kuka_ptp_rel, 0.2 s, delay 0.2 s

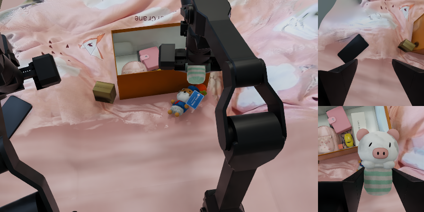R joints 0 97 87 -62 6 10, 378 -169 229, 30 -10 -95, -20 -98 4, 42. L joints 18 81 81 -62 1 3, 319 251 290, 45 12 -88, 26 -96 0, 67. Camera -119 0 775, 58 -8 -81, -14 -99 0

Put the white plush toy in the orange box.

R: PTP_REL {A1 1.08, A2 13.58, A3 15.18, A4 -0.34, A5 2.23, A6 -3.20}
R: GRIP(16.1)
L: GRIP(67.2)
